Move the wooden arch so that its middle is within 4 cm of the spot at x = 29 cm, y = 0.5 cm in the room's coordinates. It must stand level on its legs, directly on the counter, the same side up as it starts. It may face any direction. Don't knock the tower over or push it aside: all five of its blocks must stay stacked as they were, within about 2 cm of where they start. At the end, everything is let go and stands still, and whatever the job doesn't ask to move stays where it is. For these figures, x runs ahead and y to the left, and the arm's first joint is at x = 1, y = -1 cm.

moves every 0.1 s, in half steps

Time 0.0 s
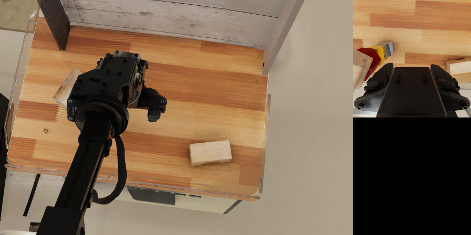C575 R484674301499600504400499507056

R512502496
R520502491
R545510483499534502500
R563518473497566501500
R573524469496584502500
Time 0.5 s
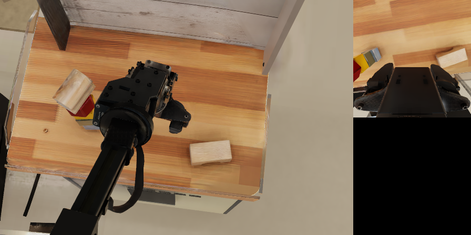C575 R493675298500600505406498535056

R573526469496590502500
R569536467493594503500
R565540470493596503500
R556544473495590501500
R545544476495580501500
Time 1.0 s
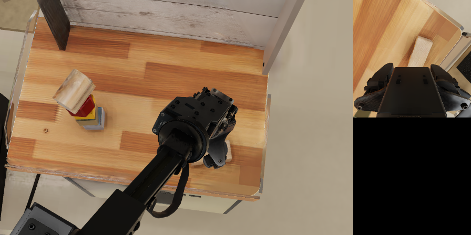C575 R509684292501600502463498593056

R528536482493560503500
R517528487496542502500
R508514495499520502500
R502506497499506502500
hold
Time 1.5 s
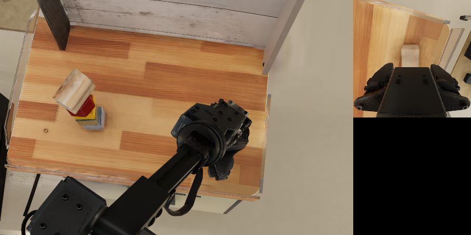C575 R512689290500600500487500599056

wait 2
R496514502
R494528506
R493530503
R495528501
R494526499
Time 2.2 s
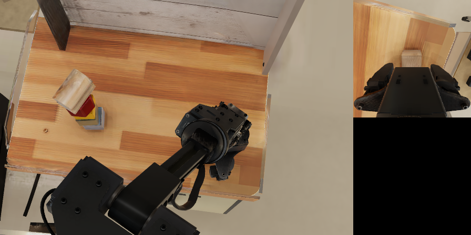C575 R513695291501600500488500599056

R492526498
R492522498497500501490
R494518499499500502490
R493510500499500502464
R493504500499500502468
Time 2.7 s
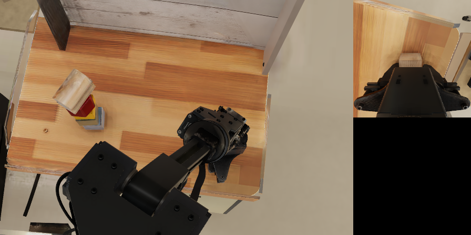C575 R513698291501600500488500599031

R493502500499500502482
R493502500499500502487
R493502500500500500487
R493502500500500500487
R492492502
R492482502
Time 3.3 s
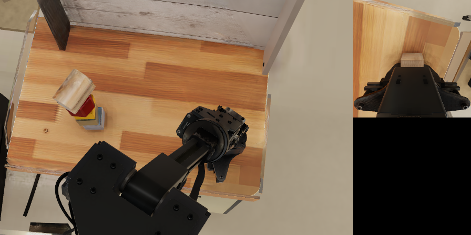C575 R512698291500600499488501599029

R485472505
R483468508
R492476509
R500488504
R502492501
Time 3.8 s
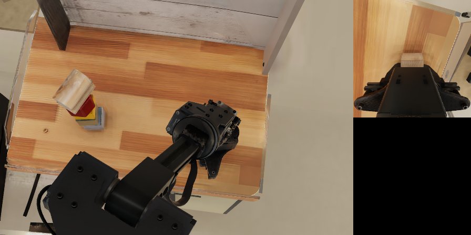C575 R509695292499600499489501599029

R502494501
R501494503
R502494501
R502496501
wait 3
R483496513
R467494524
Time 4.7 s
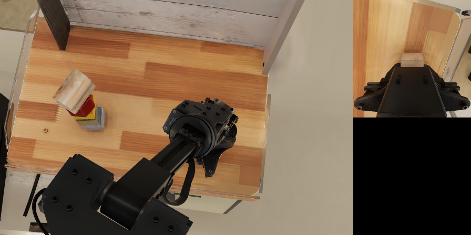C575 R507694293499600498491502600029

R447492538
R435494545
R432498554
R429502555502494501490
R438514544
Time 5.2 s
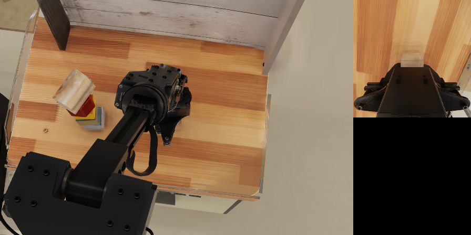C575 R492692304500600500490500599029

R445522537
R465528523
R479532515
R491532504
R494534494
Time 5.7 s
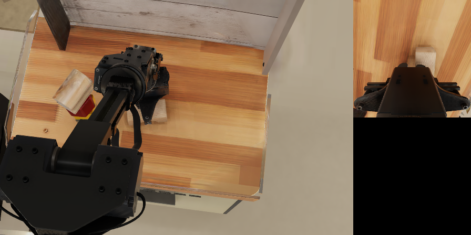C575 R486694312500600505488495599016

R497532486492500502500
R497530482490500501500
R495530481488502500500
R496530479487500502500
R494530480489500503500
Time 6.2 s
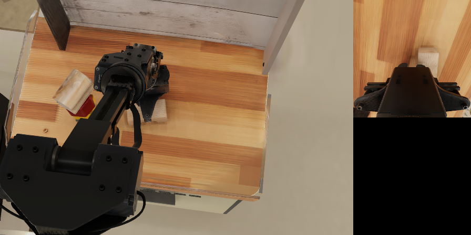C575 R486694313500600507489493599016

R495530481490500501500
R496530479490500501500
R496530479488500500500
R496506479488500500500
R495482478489500503500
R497484475490498501540
R501486479497498501540
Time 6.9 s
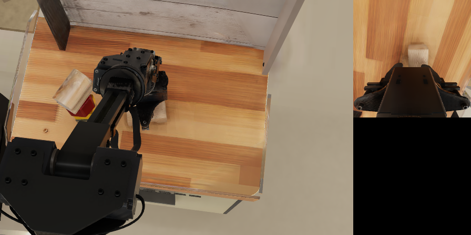C575 R485693309499600500490500599039

R504490486500498500527
R505494491500498500508
R503500495
R502502497
R502502497
R503502495
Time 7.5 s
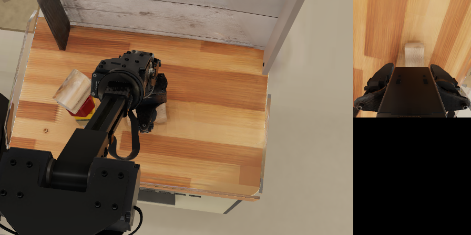C575 R485692308499600500488500599055

R502502497
R504502498
hold
hold
hold
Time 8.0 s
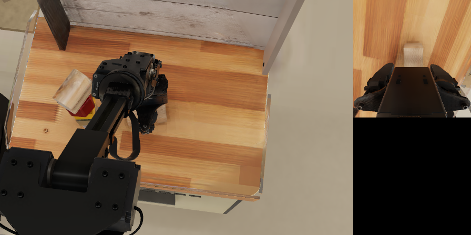C575 R486692307499600499488501599055

hold
R502506497
R505510496500498500500
R505518496
R503524499
R500526500
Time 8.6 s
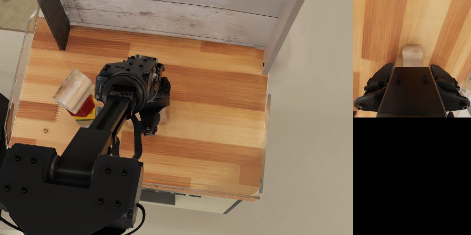C575 R486694307500600500487500599055

R500528500
R500524500498500499491
R498520499498500499491
R498512499500500500463
R499506502500500500468
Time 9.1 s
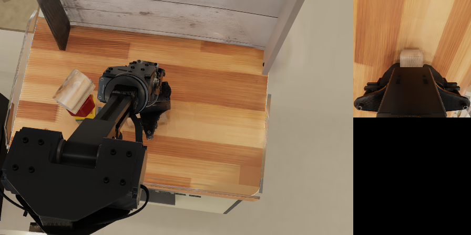C575 R487698307500600500487500599032

R499504502500500500481
R497504501500500500487
R499504502500500500487
R499504502500500500487
R497496501
R497490501
R496484502
R494478506
R493484503
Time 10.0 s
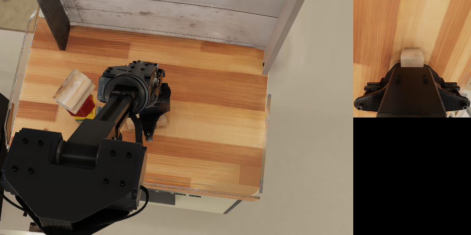C575 R486698306499600497487502599029

R495488504
R496492502
R498492503
R496494502
R495494504
R498494503
hold
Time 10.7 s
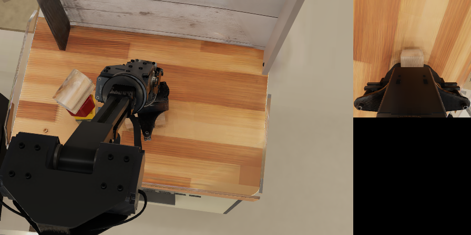C575 R486697306499600497487502599029

hold
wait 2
R493504503
R488506512
R487512511
R489516510
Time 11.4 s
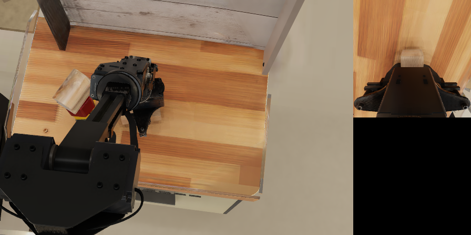C575 R484696307499600498487502599029

R494518506
R497520505
R500512504
R500508504
R499508502
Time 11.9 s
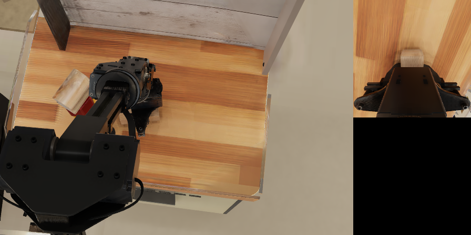C575 R484698308499600498487502599029

R499508502
R499508502
R499508502
R500508500
R500506500
R500506500
R501506498
R500504500500500500514
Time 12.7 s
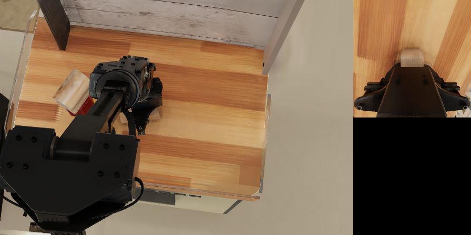C575 R484698308500600499488501599030

R500504500500500500512
R499504497500500500508
R499496502
hold
R500496500
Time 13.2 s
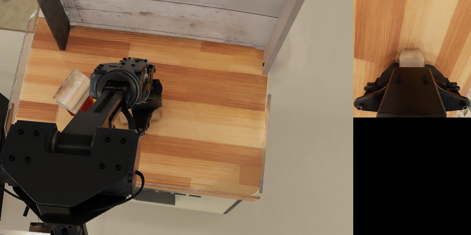C575 R484700308500600498487502599039

R500484500500500500517
R500472500500500500517
R500454500500500500509
R500440500
R501442503
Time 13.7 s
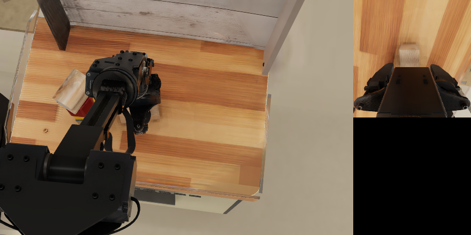C575 R483692307499600497487503599055

R502450504
R503470502
R503488502
R503496499
R504496500
R503496499
R503496499
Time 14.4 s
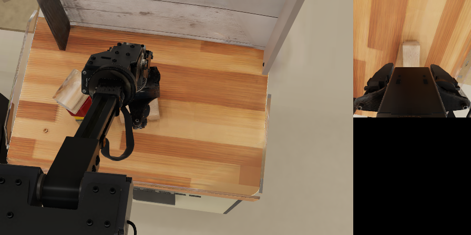C575 R483687308499600498487502599055

R503498499
hold
hold
hold
hold
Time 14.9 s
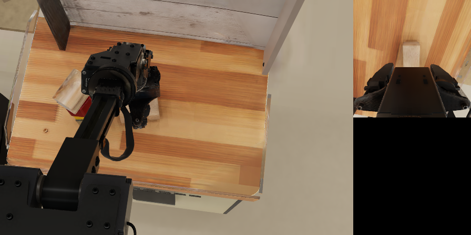C575 R483687308499600498487502599055

hold
hold
hold
hold
hold
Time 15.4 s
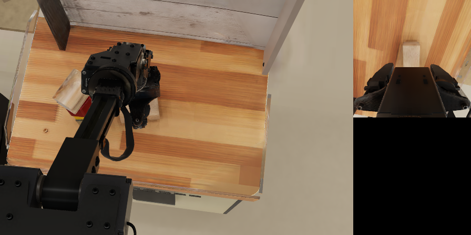C575 R483687308499600498487502599055

hold
hold
hold
hold
hold
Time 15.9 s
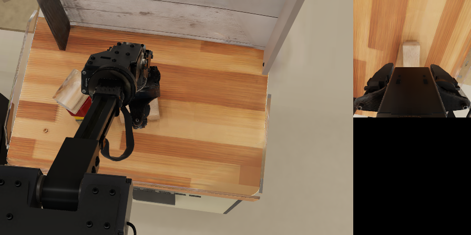C575 R483687308499600498487502599055

done
